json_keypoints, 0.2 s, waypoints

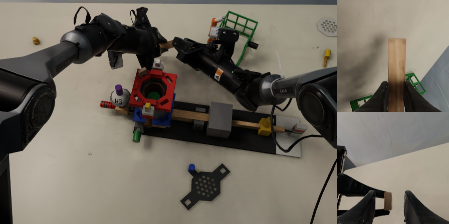R 487 -25 104, 75 64 -17, 42 -66 -63, 33. L 497 27 78, 45 -55 -70, 88 11 47, 17. Camera -4 23 705, 44 -2 -90, -1 -100 1
{"right": {"points": [397.3, -101.7, 124.8, 475.8, -7.2, 120.6, 498.0, -42.0, 87.3]}, "left": {"points": [443.9, 93.0, 162.4, 513.8, 28.9, 86.6, 481.1, 24.7, 69.2]}}

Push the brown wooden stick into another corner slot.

{"right": {"points": [399.3, -99.8, 125.2, 481.4, -11.0, 115.2, 496.2, -34.2, 93.1]}, "left": {"points": [443.9, 93.0, 162.3, 506.0, 28.0, 82.3, 488.5, 25.8, 72.9]}}
